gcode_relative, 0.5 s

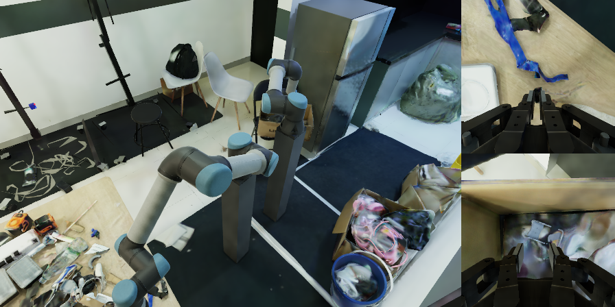R 542 -825 -145, 10 -13 -99, -83 -56 -1, 34. L -191 990 89, 0 -1 -100, -90 -43 0, 7. Camera -627 962 1265, 50 -51 -70, -72 -69 0

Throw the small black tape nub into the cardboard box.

T1 G91 G1 X0.6 Y-1.0 Z84.8 A0.0 B0.0 C0.0 S34.0
T2 G91 G1 X0.1 Y-0.4 Z6.0 A0.0 B0.0 C0.0 S0.0
